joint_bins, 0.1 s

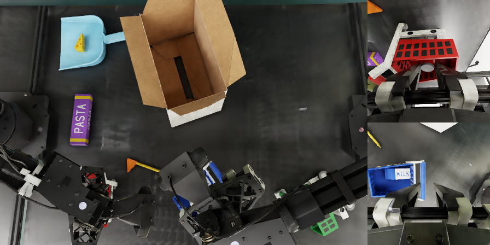R joints 26 29 -20 -22 99 79, -127 -50 165, 47 -11 -87, 52 -77 37, 23. L joints -30 7 26 -9 74 -25, -176 236 96, 1 34 -94, -100 3 1, 23. Camera -165 8 802, 24 3 -97, 1 -100 -3

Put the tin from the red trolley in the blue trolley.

128 126 131 130 127 109 92 128 128 128 128 128 128 69
